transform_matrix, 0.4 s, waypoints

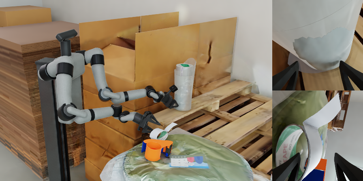R 575 -91 91, 94 -3 -34, 34 4 94, 52. L 556 396 47, 51 69 -51, 70 -68 -23, 64. Camera 1008 -1587 874, -32 88 -34, 94 35 0
right matrix: 0.014 0.338 0.941 0.575 0.999 0.040 -0.030 -0.091 -0.048 0.940 -0.337 0.091; gripper: 0.052
left matrix: 0.505 0.699 0.506 0.556 0.244 -0.678 0.694 0.396 0.828 -0.227 -0.513 0.047; gripper: 0.064

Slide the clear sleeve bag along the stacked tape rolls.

right matrix: 0.014 0.338 0.941 0.575 0.999 0.040 -0.029 -0.091 -0.048 0.940 -0.337 0.090
left matrix: 0.497 0.724 0.479 0.561 0.242 -0.645 0.725 0.411 0.833 -0.245 -0.496 0.056
